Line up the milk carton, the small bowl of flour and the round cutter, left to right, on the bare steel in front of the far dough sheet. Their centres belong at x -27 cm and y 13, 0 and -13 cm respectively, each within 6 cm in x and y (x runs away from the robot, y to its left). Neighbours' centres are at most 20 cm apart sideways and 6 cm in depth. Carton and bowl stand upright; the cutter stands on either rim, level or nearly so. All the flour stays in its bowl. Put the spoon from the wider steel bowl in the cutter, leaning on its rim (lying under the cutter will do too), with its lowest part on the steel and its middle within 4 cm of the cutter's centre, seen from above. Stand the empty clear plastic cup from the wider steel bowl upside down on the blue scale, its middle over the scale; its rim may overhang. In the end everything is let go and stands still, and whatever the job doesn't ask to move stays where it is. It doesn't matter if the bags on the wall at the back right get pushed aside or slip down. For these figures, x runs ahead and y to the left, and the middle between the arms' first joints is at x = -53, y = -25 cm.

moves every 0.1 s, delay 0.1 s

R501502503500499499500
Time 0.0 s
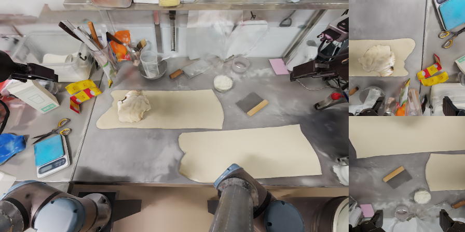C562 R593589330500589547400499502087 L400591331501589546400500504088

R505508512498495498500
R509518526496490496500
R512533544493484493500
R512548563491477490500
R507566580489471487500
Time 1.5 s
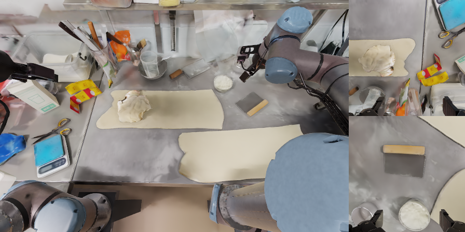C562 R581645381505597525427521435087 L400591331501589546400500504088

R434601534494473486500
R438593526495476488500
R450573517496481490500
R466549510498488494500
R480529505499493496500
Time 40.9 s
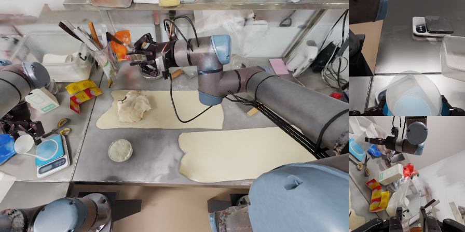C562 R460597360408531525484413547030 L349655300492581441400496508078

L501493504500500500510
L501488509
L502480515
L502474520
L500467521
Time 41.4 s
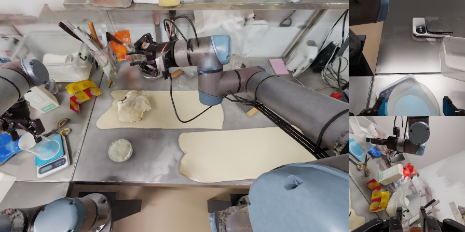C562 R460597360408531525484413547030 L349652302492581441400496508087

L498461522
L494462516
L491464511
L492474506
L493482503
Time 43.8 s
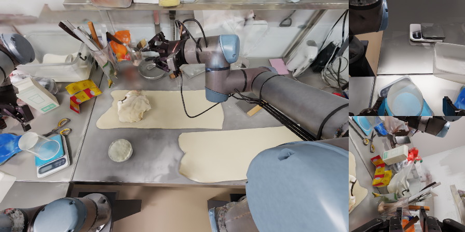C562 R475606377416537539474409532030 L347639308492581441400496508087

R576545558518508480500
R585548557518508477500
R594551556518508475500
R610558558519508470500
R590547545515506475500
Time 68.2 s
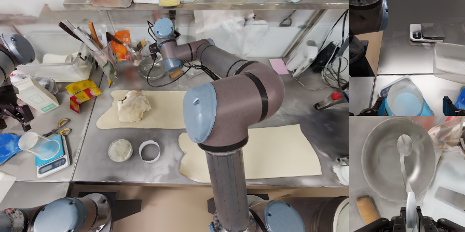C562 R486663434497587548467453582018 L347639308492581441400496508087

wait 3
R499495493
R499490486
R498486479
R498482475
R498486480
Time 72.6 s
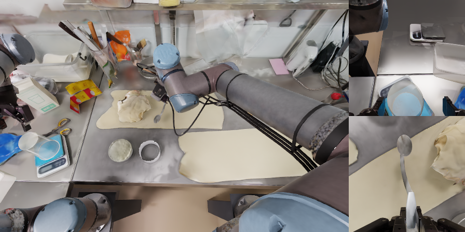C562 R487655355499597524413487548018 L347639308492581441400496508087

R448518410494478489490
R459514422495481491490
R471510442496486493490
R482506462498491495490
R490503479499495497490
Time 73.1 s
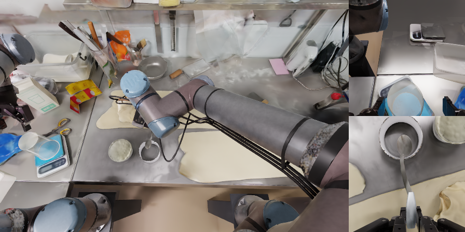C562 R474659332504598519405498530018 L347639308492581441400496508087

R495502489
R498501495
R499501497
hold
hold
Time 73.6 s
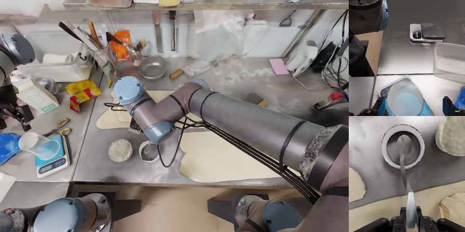C562 R473660329505598519404499528018 L347639308492581441400496508087

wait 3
R501504500
R502508498502500501490
R503513496
R503517495503501501490
R502518494
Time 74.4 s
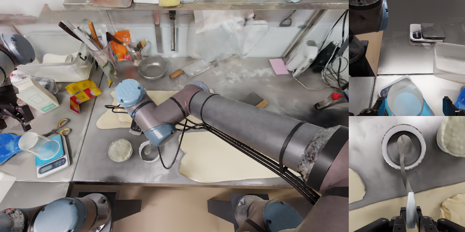C562 R473662329504598520404498528018 L347639308492581441400496508087

R501520493
R500521493
R499521493
R499521493
R498521493
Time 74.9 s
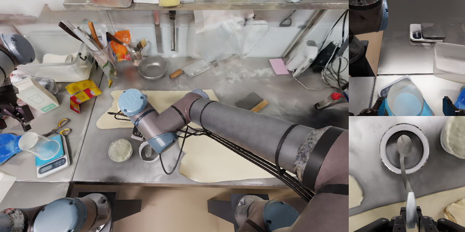C562 R473668326504598521404498529018 L347639308492581441400496508087

R499520493
R499519494
R499516494
R499514495
R499510496
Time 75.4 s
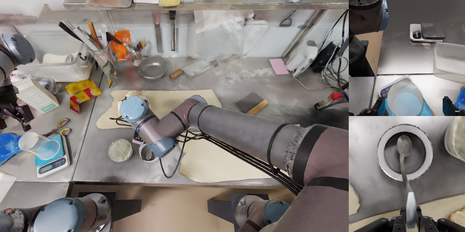C562 R473673325504598521404498529018 L347639308492581441400496508087

R499507498
R499504499
R500502499
R500501500500500500516
R500501500500500500516
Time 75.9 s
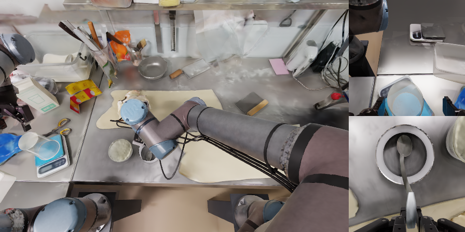C562 R473675324504598521404498529018 L347639308492581441400496508087

R500501500500500500516
R500500500500500500516
R500500500500500500515
hold
hold
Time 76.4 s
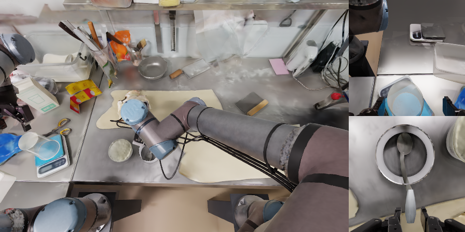C562 R473675324504598522404497529033 L347639308492581441400496508087

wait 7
R500492498
R499485496
R500473494
R500463494
R514455494500500500508
R528450495500500500508
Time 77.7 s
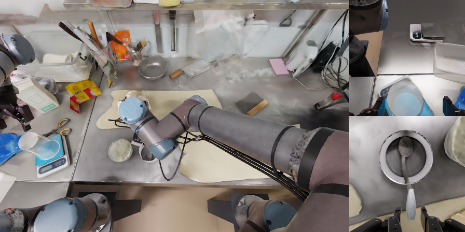C562 R473669322504598521404498529033 L347639308492581441400496508087

R545448497500500500516
R558448498500500500516
R567449499500500500521
R571449499500500500517
R573449499500500500521
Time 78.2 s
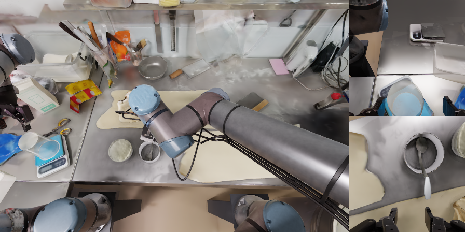C562 R488653322504598521404498529050 L347639308492581441400496508087

R574449499500500500518
R575449499500500500521
R575450499500500500517
R572451499500500500520
R570453499500500500517
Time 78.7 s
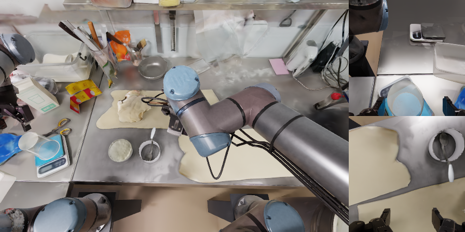C562 R511638322505598521404498529072 L347639308492581441400496508087

R559460499500500500515
R548467499500500500511
R532477499500500501507
R520485500
R510492500
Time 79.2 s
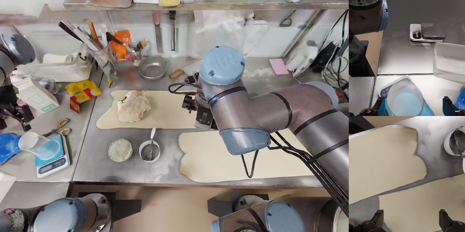C562 R526628321504598521404498529087 L347639308492581441400496508087

R505495500
R502497501
R501498501
hold
hold
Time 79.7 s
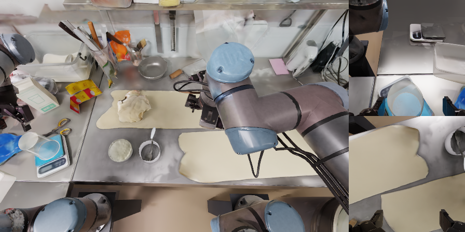C562 R527627321504598521404498529087 L347639308492581441400496508087

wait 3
L498500505500502500500
L492499520501507499500
L482499542503515498500
L472498568504524497500
L463497593504533496500
L457496612504540496500
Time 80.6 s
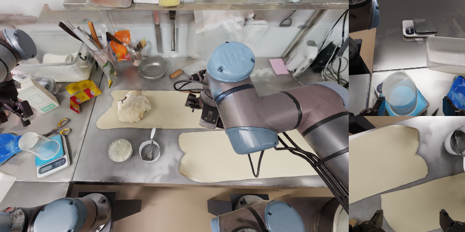C562 R527627321504598521404497529087 L342638319485582445402497522087

L454497626503545497500
L465498600502536498500
L467498602500536499500
L469499600499535500500
L471499600498535500500
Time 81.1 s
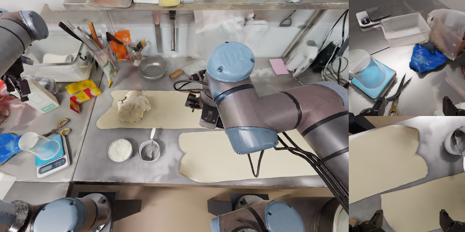C562 R527627321504598521404497529087 L331638351468584456419499559087

L475500591498532501500
L481500572498525501500
L488500548499517501500
L493500529499510501500
L496500515500505500500
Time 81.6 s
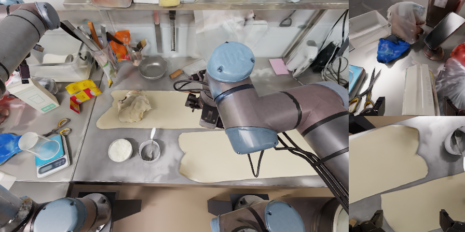C562 R527627321504598521404497529087 L325637374456583465438500578087

L498500508
L499501504
L500501503
hold
hold
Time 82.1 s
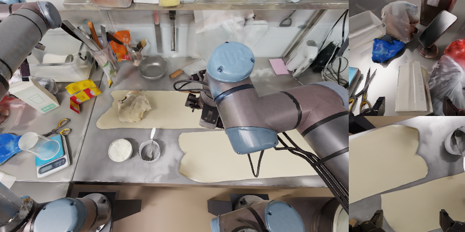C562 R527627321504598521404497529087 L325637376456583466440500580087

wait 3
L498504496
L496508494
L494513491
L492516489
L490517489
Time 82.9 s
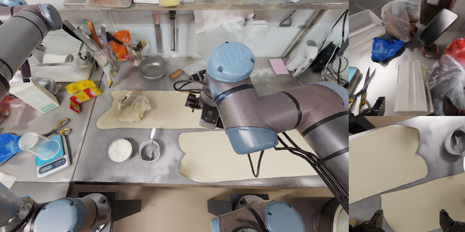C562 R527627321504598521404497529087 L324640375456583466439500580087

L489518489
L488518490
L488518490
L488518490
L488519490
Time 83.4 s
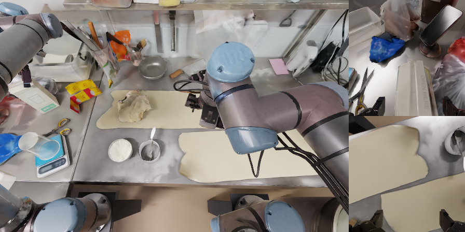C562 R527627321504598521404497529087 L321646372456583467439500580087

L489519490
L490518491
L491516492
L492514493
L494510494
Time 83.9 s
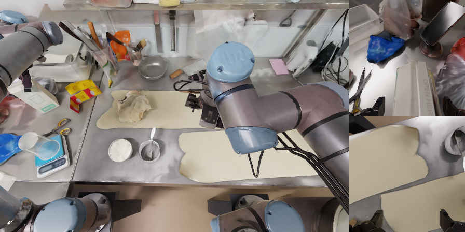C562 R527627321504598521404497529087 L318651370456583467439500580087

L495507495
L497504496499499501460
L498503497499499501460
L498502498499499501460
L499501498
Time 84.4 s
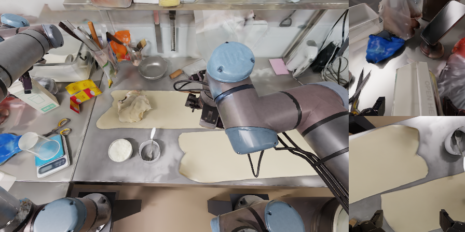C562 R527627321504598521404497529087 L317652369456583466439500579076

L499500499500500500460
L499499499500500500460
L500500499500500500460
L500500499500500500460
L500500499500500500460
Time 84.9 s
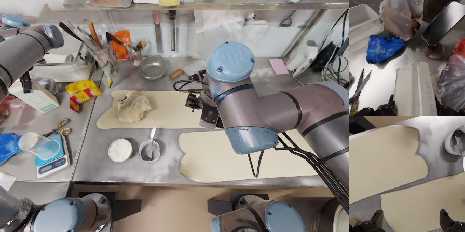C562 R527627321504598521404497529087 L317652369455583466439500579054

hold
L500492499
L501484499
L506468494
L512452491
L519441487
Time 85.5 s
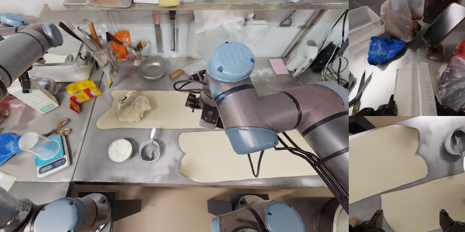C562 R527627321504598521404497529087 L317649368455582465439500579054

L525436483
L524443484
L521451485
L515465490
L510477494
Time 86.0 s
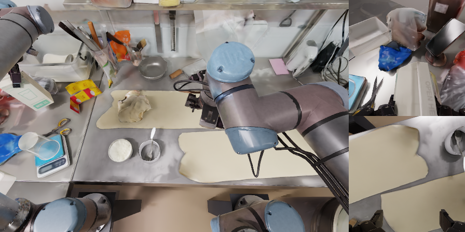C562 R527627321504598521404497529087 L324633363455582465439500579054

L506486497
L504491499
L502494500
L501496501
L501498501
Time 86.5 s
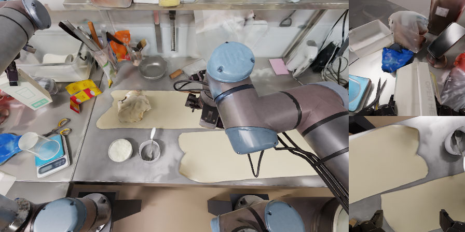C562 R527627321504598521404497529087 L325629362455583465439500579054

hold
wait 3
L508501499
L531500495500502499490
L565499486500504499490
L602500471501506498490
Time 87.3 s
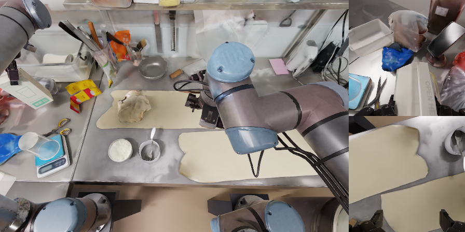C562 R527627321504598521404497529087 L329629362455583467440499580054

L632503452501508498490
L610503456501506498490
L618509438500507499490
L618516419499508499490
L592515431499507500490
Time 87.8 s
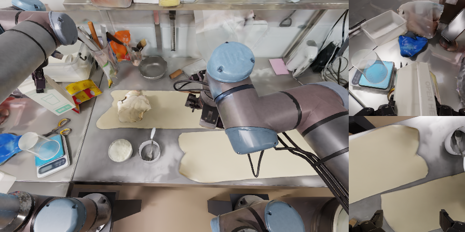C562 R527627321504598521404497529087 L365629349455584471446500584054

L591522414499507500490
L580528403499508501490
L560525420499506501490
L551530414499506501490
L538533417499506502490
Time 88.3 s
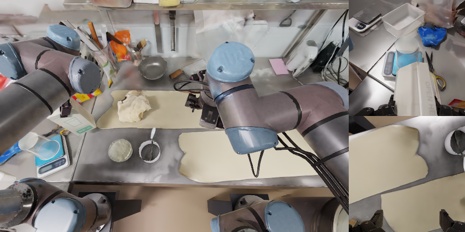C562 R527627321504598521404497529087 L390636323453584474452500588054

L529534422499505502490
L519529436499505502490
L511521456499503502490
L505513473
L502508486
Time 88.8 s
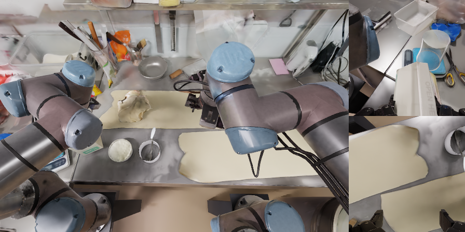C562 R527627321504598521404497529087 L397644304450583476457500590054

L500504492
L499503496
L499501498
hold
hold
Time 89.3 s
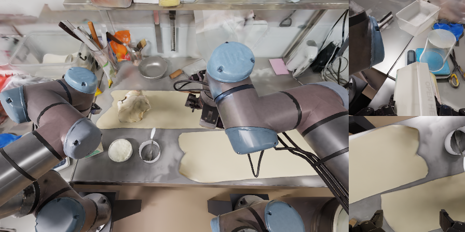C562 R527627321504598521404497529087 L397645302449583476457500590054

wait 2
L500504501
L500508501
L500511501
L500514500
L500513500
L500513500
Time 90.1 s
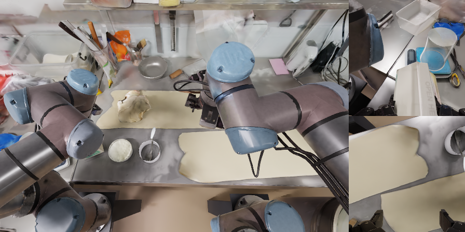C562 R527627321504598521404497529087 L397648302449583476457500590054

L500509500
L500506500
L500504500
L500502500
L500501500500500500534
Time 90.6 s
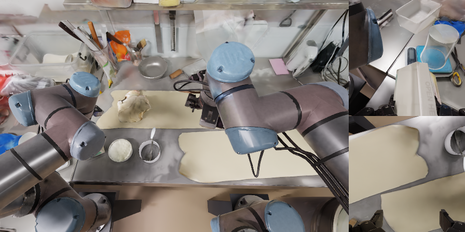C562 R527627321504598521404497529087 L397650302449583476457500590054

L500501500500500500534
L500500500500500500534
L500500500500500500534
L500500500500500500531
L500500500500500500515
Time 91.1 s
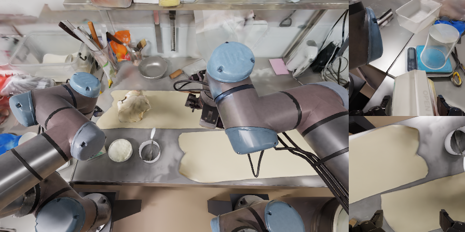C562 R527627321504598521404497529087 L397650302449583476457500590088

L504493502
L508486504
L514477507
L519470509
L521465510
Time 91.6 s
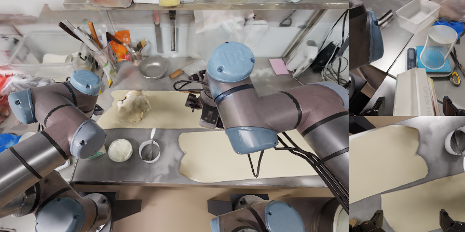C562 R527627321504598521404497529087 L399647303449583476457500590087

L523463511
L523454511
L524447511
L522437510
L520429509
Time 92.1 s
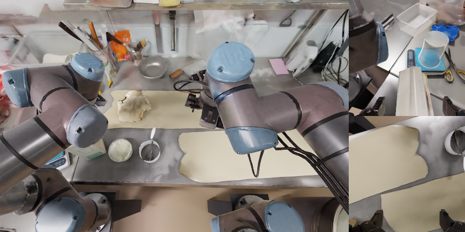C562 R527627321504598521404497529087 L406633307449583476457500590087

L516435507
L512442505
L508460503
L505474502
L503486501
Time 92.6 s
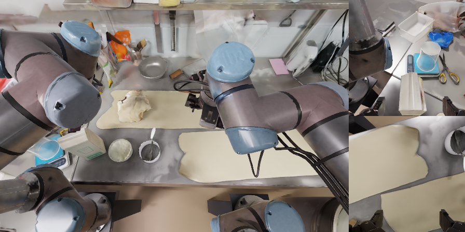C562 R527627321504598521404497529087 L410617309449583476457500590087

L502493501
L501496500
L501498500
hold
hold
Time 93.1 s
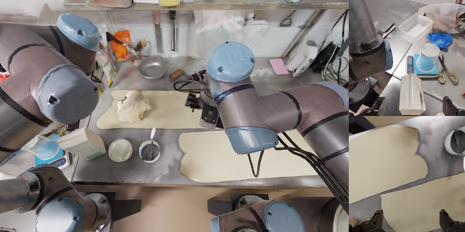C562 R527627321504598521404497529087 L410615309449583476457500590087

hold
hold
hold
hold
hold
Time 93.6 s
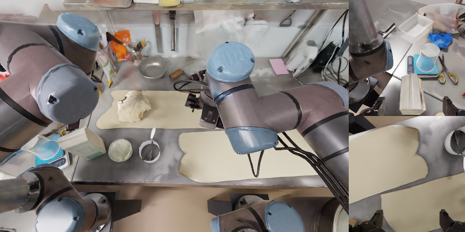C562 R527627321504598521404497529087 L410615309449583476457500590087

hold
hold
hold
hold
hold
